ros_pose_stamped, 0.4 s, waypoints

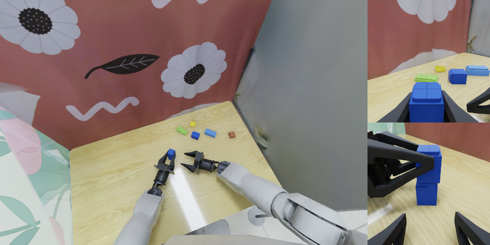R 456 59 33, 32 93 -20, 95 -33 0, 54. L 473 128 74, 94 -34 9, -34 -94 0, 31. Base. Head 0 61. Camera 160 60 962, 49 0 -87, 0 -100 0
right_pose: {position: {x: 0.4561, y: 0.0588, z: 0.0331}, orientation: {x: -0.631, y: -0.452, z: -0.515, w: 0.365}}
right_gripper: {position: 0.0544}
left_pose: {position: {x: 0.4731, y: 0.1281, z: 0.0737}, orientation: {x: 0.664, y: -0.119, z: 0.727, w: 0.128}}
left_gripper: {position: 0.0312}
base: {forward: 0.0000, left: 0.0000, turn_left: 0.000}
head: {pan: 0.000, tilt: 1.060}

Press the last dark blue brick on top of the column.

right_pose: {position: {x: 0.4561, y: 0.0588, z: 0.0331}, orientation: {x: -0.631, y: -0.451, z: -0.514, w: 0.365}}
right_gripper: {position: 0.0558}
left_pose: {position: {x: 0.4680, y: 0.1282, z: 0.0674}, orientation: {x: 0.665, y: -0.119, z: 0.726, w: 0.128}}
left_gripper: {position: 0.0205}
